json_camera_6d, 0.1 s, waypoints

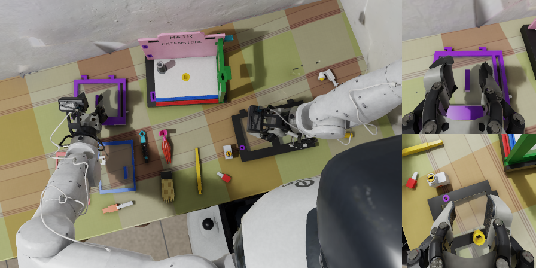R 151 -26 1099, -68 7 73, 9 -98 18, 45. L -324 -106 1121, 0 -86 51, 100 -1 -1, 35. Camera 1185, -1 -8 -100
{"right": {"position": [0.151, -0.026, 1.099], "rotation": [-0.724, -0.189, -0.663, 0.094, -0.980, 0.177], "gripper": 0.045}, "left": {"position": [-0.324, -0.106, 1.121], "rotation": [-0.014, -0.510, -0.860, 1.000, -0.011, -0.010], "gripper": 0.035}}

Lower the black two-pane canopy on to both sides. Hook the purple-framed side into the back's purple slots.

{"right": {"position": [0.223, -0.026, 1.115], "rotation": [-0.841, 0.076, -0.536, -0.204, -0.962, 0.183], "gripper": 0.045}, "left": {"position": [-0.324, -0.106, 1.121], "rotation": [-0.015, -0.508, -0.861, 1.000, -0.011, -0.011], "gripper": 0.036}}
